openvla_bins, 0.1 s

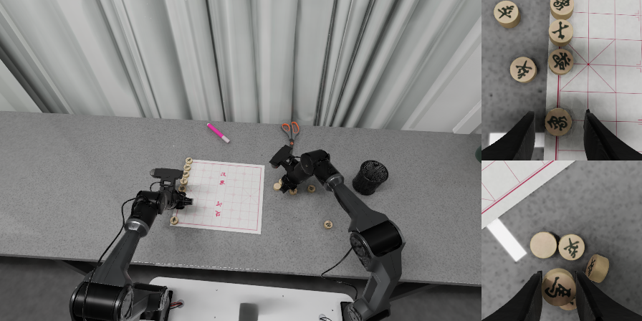R 163 77 978, -20 39 90, 65 -64 42, 25. L -217 129 939, 5 12 99, 99 9 -6, 36. Camera 905, 0 -57 -82

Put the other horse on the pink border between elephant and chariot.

128 128 128 128 128 128 45 128 128 128 128 128 128 93
